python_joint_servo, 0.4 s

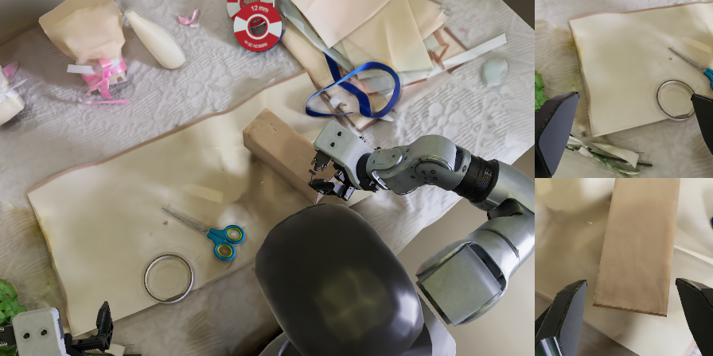R joints -24 -61 6 -33 83 64 -19, 263 -149 94, 56 31 -77, 47 -88 -1, 62. L joints -5 47 53 -41 1 84 -84, 220 280 178, 74 -33 -58, -36 -93 8, 82. Camera -2 105 961, 32 -18 -93, -49 -87 0
right.servo_j([-0.414, -1.064, 0.110, -0.575, 1.449, 1.112, -0.328])
right.gripper.move(0.062)
left.servo_j([-0.087, 0.821, 0.928, -0.721, 0.016, 1.474, -1.458])
left.gripper.move(0.082)

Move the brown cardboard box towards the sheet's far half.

right.servo_j([-0.620, -0.977, 0.219, -0.412, 1.717, 1.213, -0.664])
right.gripper.move(0.077)
